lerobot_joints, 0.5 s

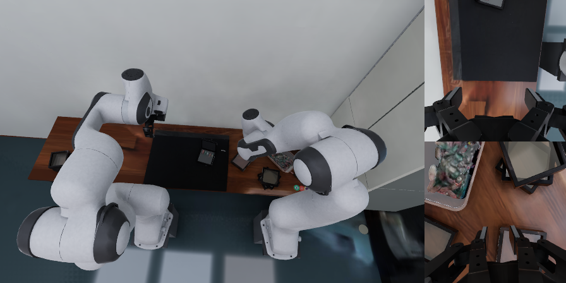R joints 9 -2 16 -156 -16 143 111, 338 -183 95, -7 -23 -97, -89 46 -4, 29. L joints 0 -41 -1 -154 1 113 44, 330 309 311, 1 2 -100, -100 0 -1, 85. Camera -178 17 1156, 47 3 -88, 7 -100 1
{"right_j1.pos": 8.6, "right_j2.pos": -2.5, "right_j3.pos": 15.8, "right_j4.pos": -155.7, "right_j5.pos": -15.8, "right_j6.pos": 143.0, "right_j7.pos": 110.8, "right_grip.pos": 34, "left_j1.pos": -0.2, "left_j2.pos": -41.2, "left_j3.pos": -0.6, "left_j4.pos": -154.1, "left_j5.pos": 0.8, "left_j6.pos": 113.3, "left_j7.pos": 44.1, "left_grip.pos": 100}

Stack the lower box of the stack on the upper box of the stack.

{"right_j1.pos": 10.2, "right_j2.pos": 7.7, "right_j3.pos": 17.0, "right_j4.pos": -144.5, "right_j5.pos": -13.5, "right_j6.pos": 137.6, "right_j7.pos": 119.2, "right_grip.pos": 34, "left_j1.pos": -0.2, "left_j2.pos": -41.2, "left_j3.pos": -0.6, "left_j4.pos": -154.1, "left_j5.pos": 0.8, "left_j6.pos": 113.3, "left_j7.pos": 44.1, "left_grip.pos": 100}
